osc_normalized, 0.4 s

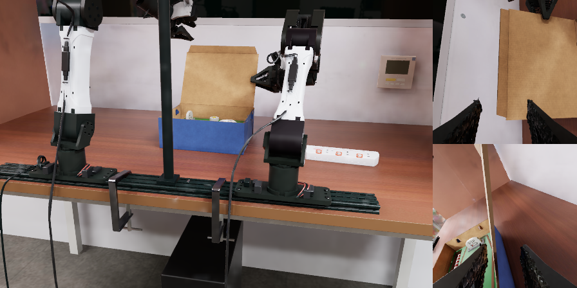R 517 -130 181, 20 97 -14, 86 -24 -46, 31. L 472 82 340, 63 -59 -51, -61 2 -79, 45. Camera -749 -257 367, 93 19 -31, 20 -98 1

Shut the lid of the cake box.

[0.013, 0.064, -0.009, 0.003, -0.006, -0.002, 0.31, 0.000, 0.000, 0.000, 0.000, 0.000, 0.000, -0.03]
